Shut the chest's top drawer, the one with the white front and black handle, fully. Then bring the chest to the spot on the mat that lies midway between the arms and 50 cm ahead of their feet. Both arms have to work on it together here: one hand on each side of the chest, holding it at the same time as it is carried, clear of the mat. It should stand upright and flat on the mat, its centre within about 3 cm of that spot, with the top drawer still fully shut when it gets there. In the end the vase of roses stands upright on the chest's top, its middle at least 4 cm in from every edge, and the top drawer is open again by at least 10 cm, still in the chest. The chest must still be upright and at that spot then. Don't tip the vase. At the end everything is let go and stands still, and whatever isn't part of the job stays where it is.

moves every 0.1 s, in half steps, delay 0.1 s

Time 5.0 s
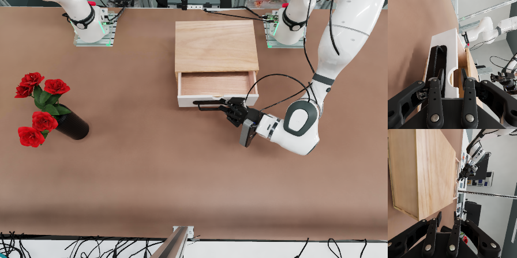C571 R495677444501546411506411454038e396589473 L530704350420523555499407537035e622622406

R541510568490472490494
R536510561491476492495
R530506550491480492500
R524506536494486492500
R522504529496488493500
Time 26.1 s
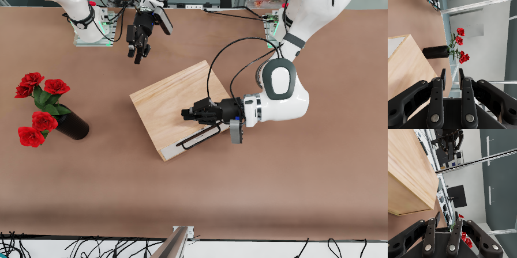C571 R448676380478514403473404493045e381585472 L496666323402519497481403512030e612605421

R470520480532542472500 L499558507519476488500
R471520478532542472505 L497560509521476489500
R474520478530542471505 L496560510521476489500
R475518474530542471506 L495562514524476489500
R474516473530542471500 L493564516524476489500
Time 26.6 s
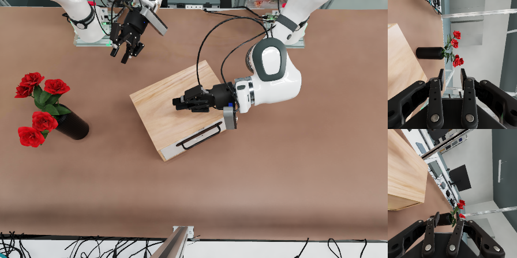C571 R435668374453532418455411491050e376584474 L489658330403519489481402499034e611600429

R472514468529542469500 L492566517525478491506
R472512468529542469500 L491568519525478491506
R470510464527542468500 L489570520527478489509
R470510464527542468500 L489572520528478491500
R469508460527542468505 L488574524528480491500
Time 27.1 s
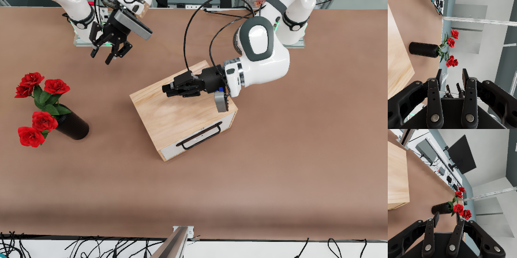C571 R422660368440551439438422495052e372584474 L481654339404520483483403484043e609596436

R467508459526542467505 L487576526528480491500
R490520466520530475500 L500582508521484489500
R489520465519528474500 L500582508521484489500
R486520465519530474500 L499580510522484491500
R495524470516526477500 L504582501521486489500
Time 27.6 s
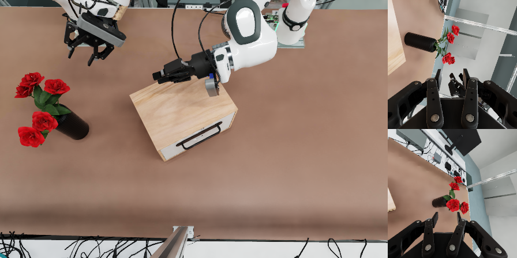C571 R410654363438567459426433501057e370584472 L475652347404520479486405472043e607594441

R486518462516528477500 L499584510521486489506
R479516458516530474500 L496584513522486491506
R485520461516526477500 L499586507521488489506
R479516455515528475505 L496586513521488489500
R473516453516530474505 L495586514524488489500
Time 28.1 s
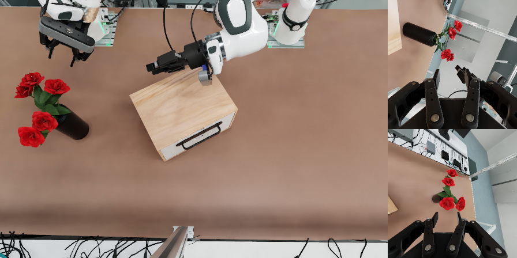C571 R399648359442578474419443509057e369584470 L470652355405521479489408461049e606593444

R480518454515528475500 L497586509521488489500
R473518450513528474500 L496586513522488488500
R471518446513530474500 L495586514524488489500
R474520446513528477500 L496586513522488488500
R468520443513530477500 L493588516522490488506
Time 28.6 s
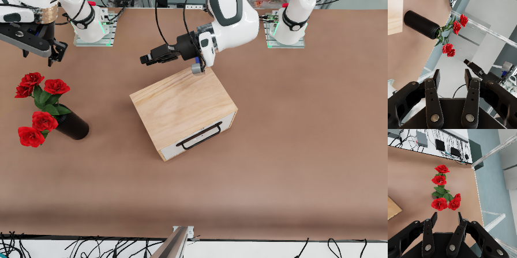C571 R387643356451586487413454519061e367584469 L464652363405522479491413452049e605593445

R464522439513530477500 L492588517524490489506
R468526437512530478500 L493588513522490491506
R462528432512530478505 L492588514524490489500
R459528432513532477506 L491590516524490489500
R462530432512530478505 L491592513524492489500
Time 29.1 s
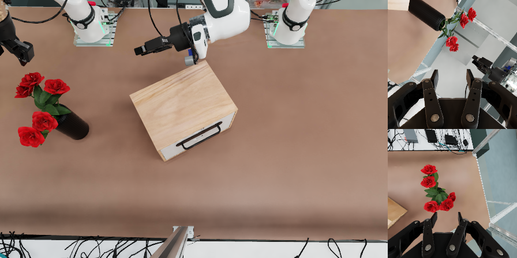C571 R372639353464593499411466530064e365584466 L459653372405522480494419442055e603593447

R455530431512530478500 L486592515524492489500
R451534430511530477500 L485594516525492488500
R454536432511530480500 L485596513524492489500
R447540431511530480505 L479598513525492488506
R444546431511532480505 L476600514527494489506
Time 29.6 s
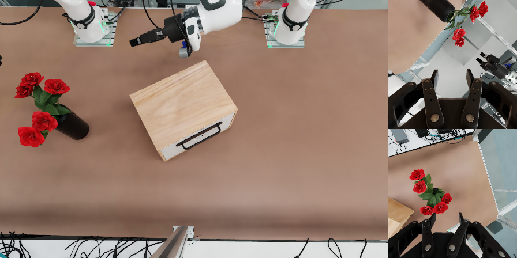C571 R356636351483598509413481544067e364585459 L453655383404523482496427431055e601593448

R448548430512530481500 L478602509527494489506
R444558428513532480500 L472602509527494489500
R441568426515532478500 L468602511528494491500
R446572425513530480500 L468600505525494491500
R445588424513530480500 L464602510528494491505
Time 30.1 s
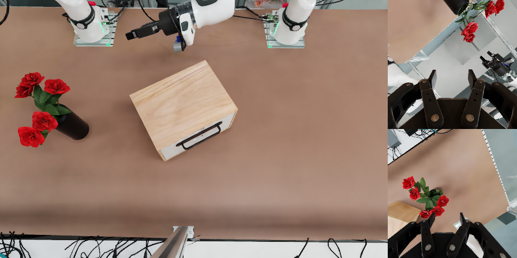C571 R342638349502599514419493558072e361588451 L448657394404523486497437422061e599594448

R446600425518530478500 L461604510528494491505
R457598429518528481500 L465602505527494489500
R461612431519526480506 L461606507528494491500
R466624430519526480506 L459608508531494490500
R472626433519524480506 L461608504528496491500
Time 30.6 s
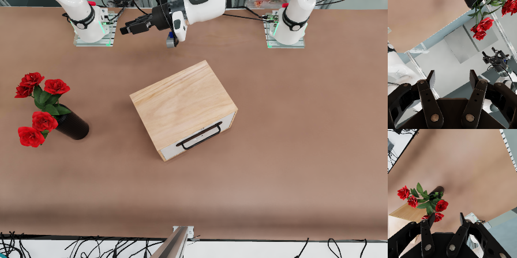C571 R332647345522596519427503568078e357593439 L441660403403522489499449414066e595596447

R477636437522524479500 L456612506529496492505
R480642440523524478500 L454616506531496493505
R484640441522524479500 L455616504531496493505
R491646445523524478500 L451620503531496496500
R498650449525522477500 L448622500531496496500
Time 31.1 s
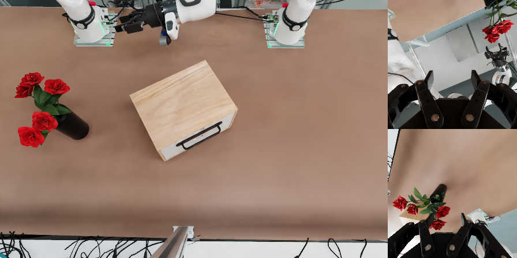C571 R328660342538590522436509576078e352599430 L434664410402521492500462408071e591599444

R505648453525522477500 L449622496530496498500
R510652454525522477506 L446630491530496498507
R513656457526522475506 L444638486531494499507
R514650461527522476505 L448640482531494499507
R520652464529524475500 L451650471527492500500
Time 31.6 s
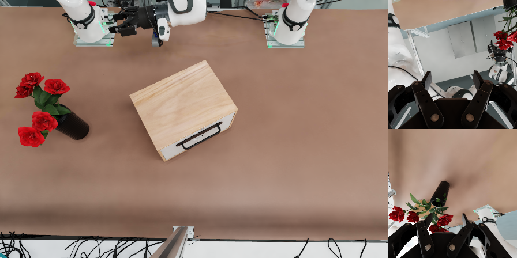C571 R329677340558578525445514582084e345608421 L424670416401514495502479402078e584607439

R516626465526520484500 L465638464520492496500
R520630470528522482500 L466646457517490497500
R522624471526522484500 L470644459515492495500
R532634472530524476500 L470654453515490498506
R526620475528522482500 L479644458511492494506
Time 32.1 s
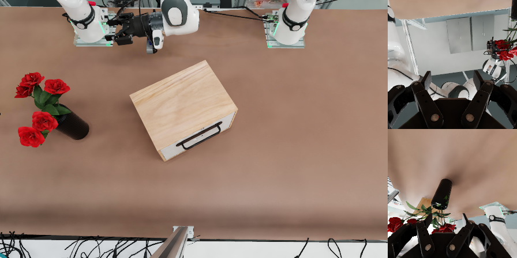C571 R332689339570567526453516587084e340616416 L417678414401508493506490401078e578615434

R530630479530522479500 L480656454513490495505
R523612481528518488500 L487642461508492491500
R523608481528518488500 L487640464507492493500
R532618483531522482500 L489652457505490494500
R529608483528520485500 L493644461504492493500
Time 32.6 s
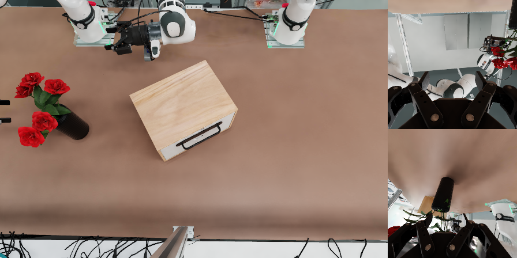C571 R335698338578558525460515590084e337622413 L414684410401504491509496401084e575621431

R521600487527516489500 L497638468502494489500
R529614489529518483500 L497650462503492491500
R527600489528516488500 L499638466501492490500
R529604489529518486500 L499642466501492490500
R532616492531520482500 L500652462501492490500
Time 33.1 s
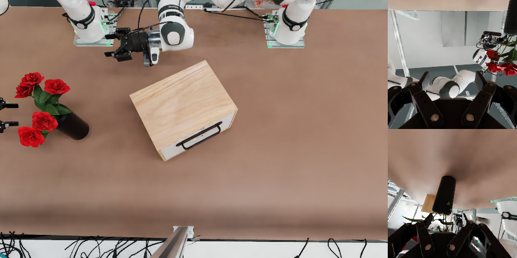C571 R339704338584548524465514593084e334627411 L413689406401500487513499401084e572626429

R528606491529518486500 L502644469501492490500
R531612493529518483500 L503650465501492490500e480592460
R525600493528516488500 L505640472501494487500e485586461
R530600495528516488500 L506642470501492487500
R530600495529516486500 L507638469501492490500
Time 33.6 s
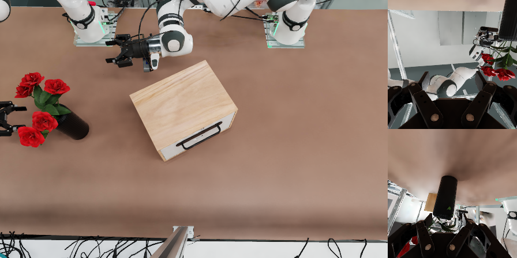C571 R341710337589541522471513595084e332632410 L412695403401498485515499401084e571631428

R528598496528516488500 L509634470501492490500
R527598498528514488505 L510636471501492490505
R527598498529514489505 L510636471502494489505e494588459
R525594496529514489505 L510634474502494489505e497588459
R525592496528514491500 L512632473502494489500
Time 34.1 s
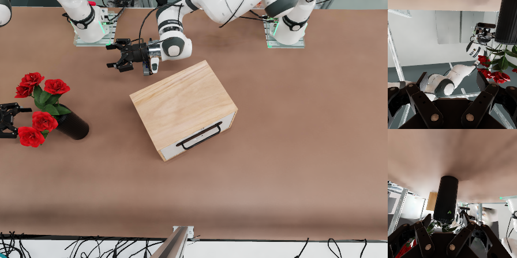C571 R344715337592534520475511596089e331635409 L411699400402496483517500402089e570636426

R524592498528514491500 L512632476502494489500
R524592498528512491500 L512632478501496490500
R523588499528512491500 L512626484501496490500
R520584499525510493500 L512622487501498487500
R518580498524510495500 L512618490501498487500e500572470
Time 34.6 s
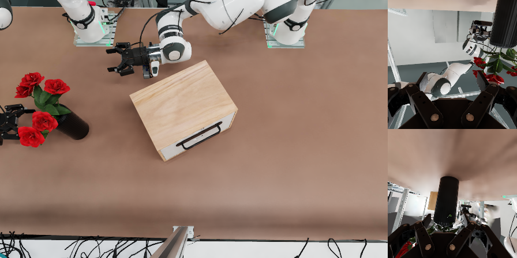C571 R345718337594529519477510597089e330638408 L411701397402494480520501402089e570639423

R515576498525510496500 L514616491500500486500e500570470
R515574498524510498500 L514616494500500486500
R515574498524510498500 L515618492500500486500
R514574500521508498500 L515616495502500486500
R511568500517506499500 L513604501505500488500
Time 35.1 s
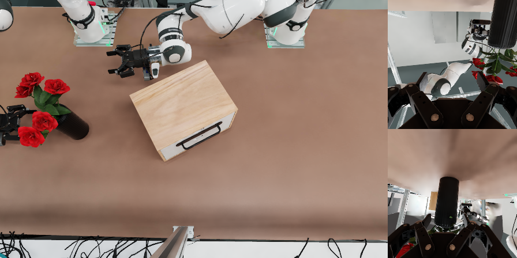C571 R346721337595527518480505598089e329640407 L411705395402495480520498402089e570643422

R507554501511502500500 L510588510507500490500
R503534500508500500500 L505566515507500493500
R499514499 L503540517504502496500
R497500497 L500516511
R496490499 L500500506
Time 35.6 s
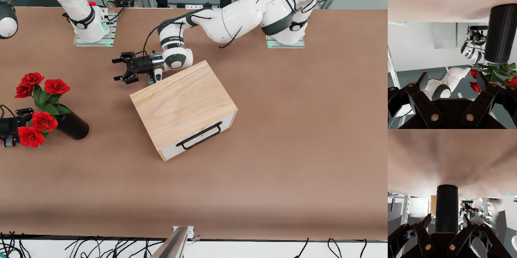C571 R348729337595525518481499598089e329646406 L412716396402500479521500402089e570649420

R496488502 L501494501
R499492504 L501494501
R502494510 L503496503
R503496508 L502498504
R503496508 L502498504
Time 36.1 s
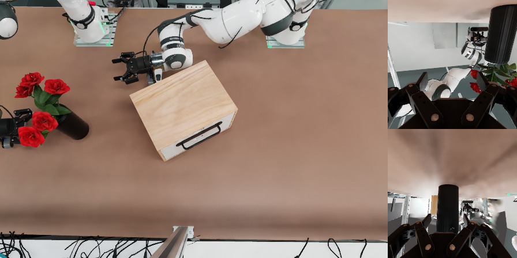C571 R347727336595526518481500598089e328646406 L412716396402500479521500402089e570649420

R504498507 L502498504
R503500506 L503498503
R503500506
R500500506 L504502501
R500500506 L504502501
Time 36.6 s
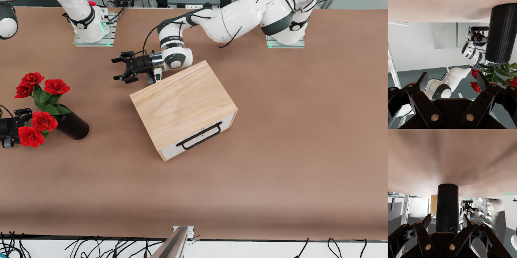C571 R347727336595525518481500598089e328646406 L412716396402500480520499402089e570649420

R500500503 L503502503
R500498503 L503502503
L503500503
hold
hold
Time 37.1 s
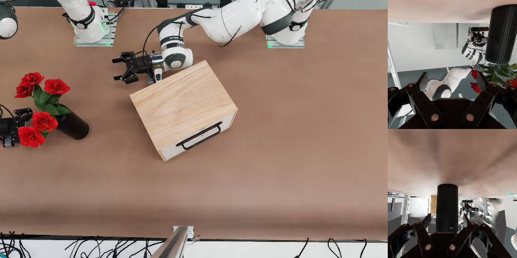C571 R347727337595525518481499598089e328646406 L412716396402500480520499402089e569648420

hold
hold
hold
R499504501
R500504500
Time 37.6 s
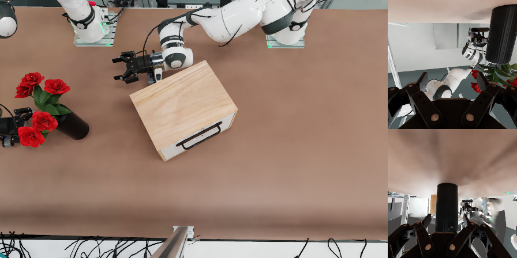C571 R347727337595525519481499598089e329645406 L412716397402501480520499402089e570648420

R500504500
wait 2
R520506499
R541510500
R564512502
R579514506
R574510506
R562506506 Le508514488
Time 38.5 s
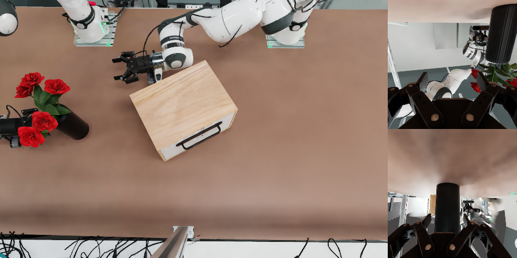C571 R357729337595525519480500598089e332642406 L412716396402500480520499402089e570648420

R548500507 Le509516487
R540498507
R536496509 L499504499
R534498510499502501500 L497508500
R538498527499490501500 L496510502
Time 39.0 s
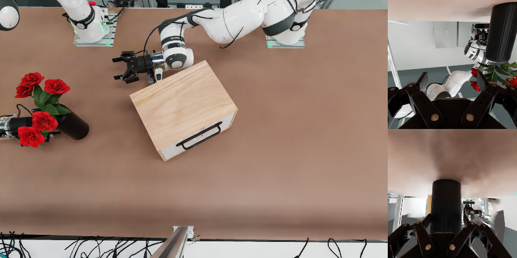C571 R365729339595525520479499598089e336637405 L413715396402499480520500402089e571648419

R543498545499478501500 L497508500
R547500561499472501500 L497504497e504518490
R552498570500470500500 L496500496e505518491
R552496579501474499500 L496498493
R548494583501476499500 L497500492
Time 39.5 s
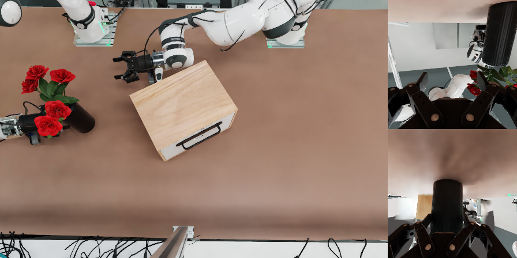C571 R372730348591526532467500594089e340634405 L413716397402500481519499402089e572650417

R544492588501482499500 L496502496
R541492588500486500500 L496502502
R540494586500492500500 L496500504
R540496584 L497500506
R540496584 L497498506e503510494
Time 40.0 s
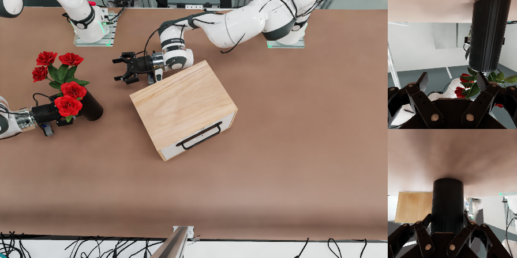C571 R381730363587525542456500590089e345627407 L413716396402500480520500402089e572652417

R540496584 L497500503e504512493
R540496584499506504500
R541496582499510504500 L503502494
R542496581499516504500 L505502494
R544496576500520503500 L504500498
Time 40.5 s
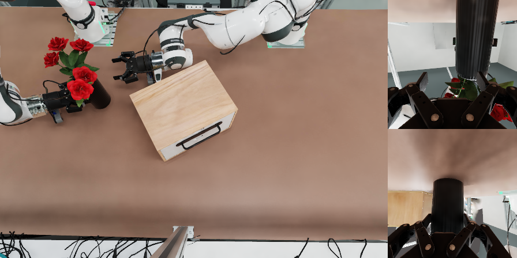C571 R389730380587525542457500590089e349616413 L412716396402500480520499402089e572653416

R543496565499524501500
R543496554499526501500 L502498504
R542496542497526503500 L500498506
R541496535497526503500 L502500504e507508493
R519490515499520501500 L492502500e499518499
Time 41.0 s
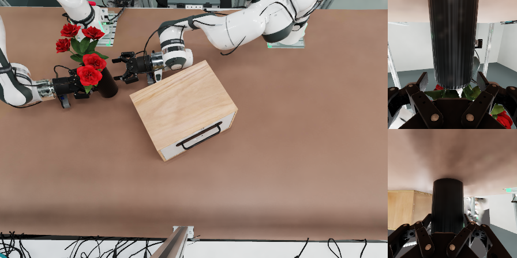C571 R396730394591524532467500594089e351608420 L412716396402500480520499402089e572654416

R498486496500514497500 L481506496
R485468478502512486500 L471510490
R478452468505510474500 L464512488
R479456467505510477500 L466512493
R480458465506510473500 L465510497
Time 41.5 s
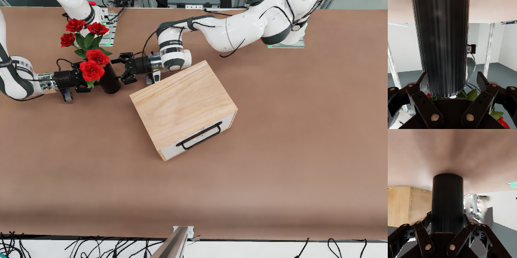C571 R397725398593519530469499595089e350606422 L410717395402500480520499402089e572657416

R483466465508508474500 L466508498
R488470466508506474500 L467506497
R486486465505506480500 L473504497
R493490466505506483500 L474502495
R499490469504506484500 L477502495
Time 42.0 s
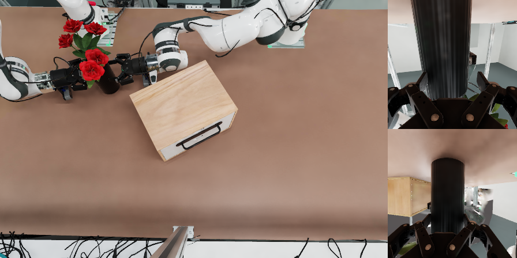C571 R396718397595507529471499596089e348607421 L406718395402500480520498402089e568660419

R500490470504506484500 L480502495
R505490472502506486500 L480500495
R509490473502506489500 L479500494
R512492473502504489500 L479500494
R515492475501504490500 L478500491
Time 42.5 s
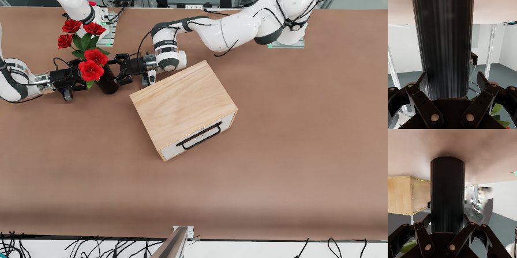C571 R396718397596505529471499596089e347609420 L405718395402501481519499402089e567661420

R518492475501504490500 L478498491
R519492477501504490500 L477498489
R520492478502504489500 L477498489
R525492479502504489500 L476496488
R525492479502504489500 L477496487
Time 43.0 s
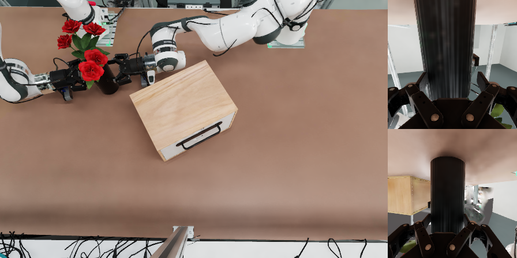C571 R396718397596505529471500596089e347609420 L404718396402502482518499402089e566662421

R525492479502504489500 L480496487
R500500500500500500500 L500500500500500500500
R500500500 L500500500
hold
hold
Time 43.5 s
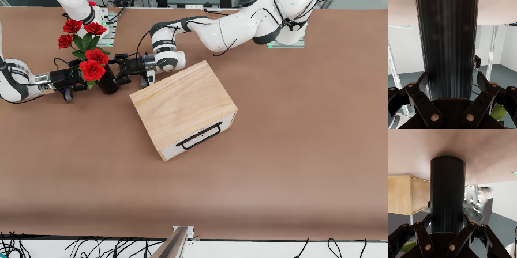C571 R397718397595504530470500596089e347609420 L404719396402502482518499402089e566663421

R499498499501504496500 L499496507501498501500
R499496499504506490500 L498492514503494506500
R499496499504506490500 L496492513503494506500
R498496496503506491500 L495492509503494506500
R498496490503506491500 L492492500503496503500
R498496487501506493500 L489492498503496503500
R500496489501506493500 L486490495502496504500
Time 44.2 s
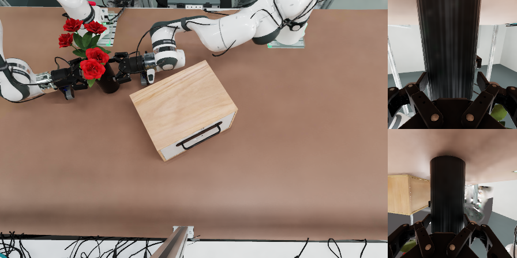C571 R397718398596503529471500596089e347609420 L403719398402501482518499402089e566663421

R501496487503506494500 L481490494502496504500
R505496488503504494500 L479490494502496504500
R508496488501504496500 L476492494503496503500
R512496490 L474492492
R515496492 L474492490
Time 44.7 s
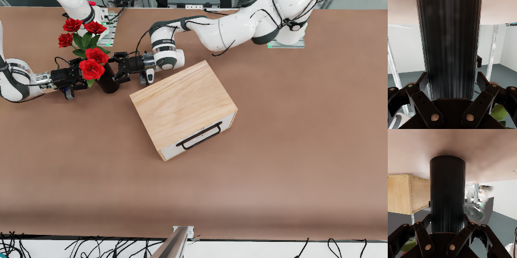C571 R397718398596502528472500596089e347609419 L402719399402501482518499402089e565664422

R515496492 L478492488
R515496492 L481492488503496503500
R515496492 L485492486
R515496492 L487490488
R515496492 L487492488
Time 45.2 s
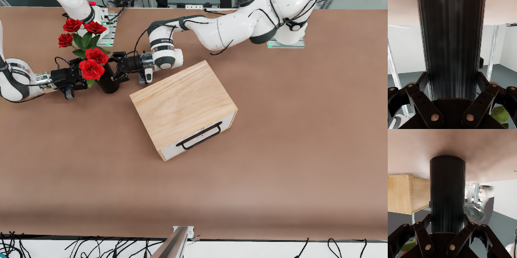C571 R397718398596502528472500596089e347609419 L401719399402502481519499402089e564665424

R515496492 L487490488
R515496492 L487490488
R515496492 L487490488
R515488492501502493500 L484482488502496507500
R517482491502502489500 L483472486503496511500
R518464492502502489500 L481452485503496511500
R518444492502502489500 L481434485503496511500
R518428492501500490500 L481416485503496511500
R520414494503500491500 L484402485503496511500
R527400492 L491388483502496510500
R535392492 L499380483503496508500
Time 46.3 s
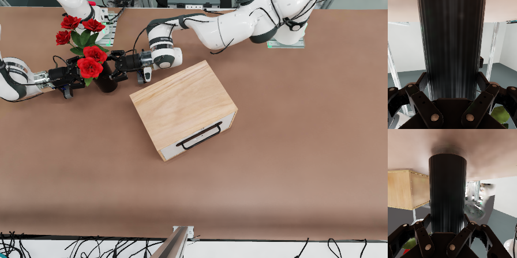C571 R396711397596498527473500596090e347607422 L400713397402500481519499402089e565662423

R545388493 L509376484503496508500
R554386495 L516376485504498507500
R561388494 L524376486503498506500
R565390495500498500500 L526378486503498506500
R566392496 L528380488503496506500
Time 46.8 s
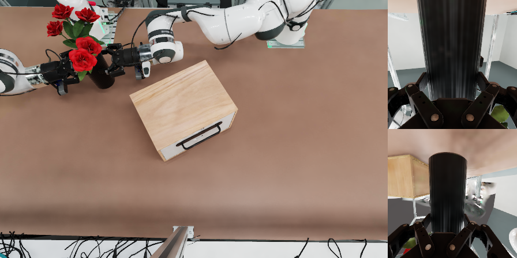C571 R399695394596497527473501596090e350599431 L403696394402499481519499402089e569653419

R565394498 L528382488504496507500
R564396499 L527382489504496507500
R564396499 L527384489504496507500
R565396498500496503500 L528384488504496507500
R566396496 L526384486504496507500
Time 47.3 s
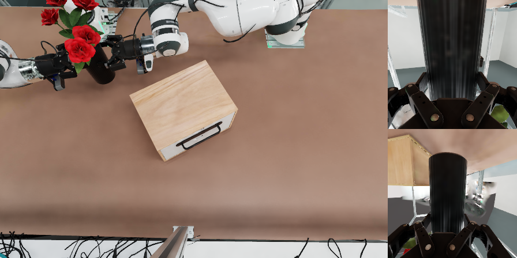C571 R405680391596496527473501596090e354592441 L409681391402499481519499402089e577642416

R571398495 L531386485504496507500
R573402495 L535388483504496507500
R579406494501494501500 L539392482504496507500
R583410493501494501500 L543396480504494507500
R587416489501492501500 L549402477506494508500
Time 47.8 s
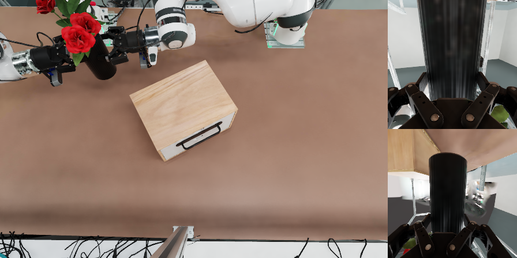C571 R412665387596497527473502596090e358588450 L417666387402499481519498402089e585632414

R593422485502492504500 L551406474506494508500
R598428480502492504500 L555412467506492508500e552422521
R602434475500490506500 L561418464506492508500e552422524
R607442474500490506500 L564424461506492508500
R611446472500490506500 L567428461505492510500
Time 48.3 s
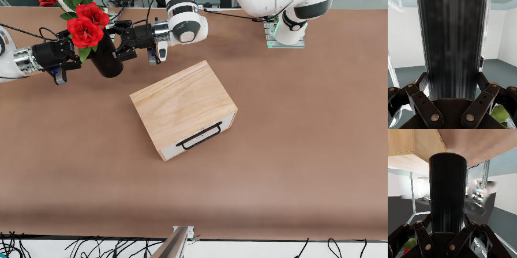C571 R424655382596496528472502596090e361587454 L428656382402500480520499402089e595622414

R614454472500490506500 L568436459505492510500
R615462471500490506500 L569442458505494510500
R616470466502490504500 L569448455503494511500e555444526
R618474465503490503500 L569454452505494513500e552446529
R619480463501490501500 L570460451505492513500
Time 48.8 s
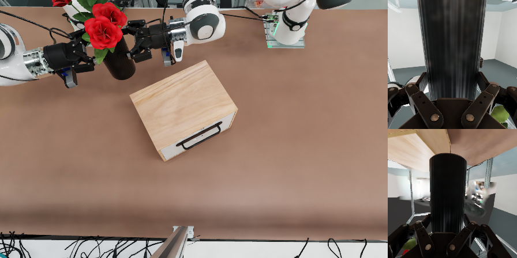C571 R438650376596499529471502596090e364587452 L443651376402501478522499402089e607614415

R620482462503488500500 L572462449503492511500
R622484460503488500500 L572462449503492511500
R622482460503488500500 L572460447502494513500
R622482460503490500500 L572460447503494514500
R622482460503490500500 L570460448503494514500
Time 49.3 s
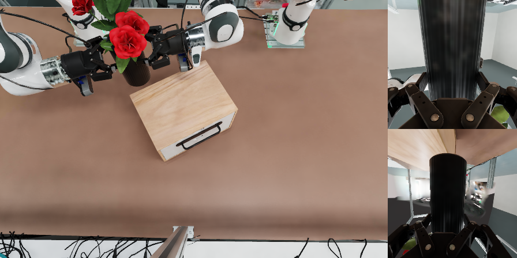C571 R451650369595498531469502595090e367589446 L456652370403502476524499403089e617609417

R620482462503490500500 L569460450503494514500e545466531
R620482462503490500500 L568460448502494513500e542466534
R622482463503490500500 L568460448502494513500
R622482463503490500500 L568460451503494511500
R623482465503490500500 L569460450503494511500
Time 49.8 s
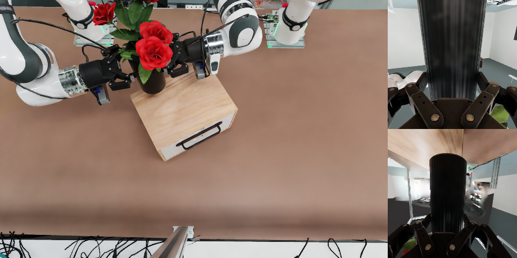C571 R468650361594499533467502594090e371594437 L472652362403501474526499403089e629606418

R625482463503490500500 L569462450503496511500
R623484462503492500500 L566464450503496511500
R620486465503492500500 L563466450503496511500
R598486477503492500500 L541466462503496511500
R589494481503492500500 L530476468503498511500e509488517
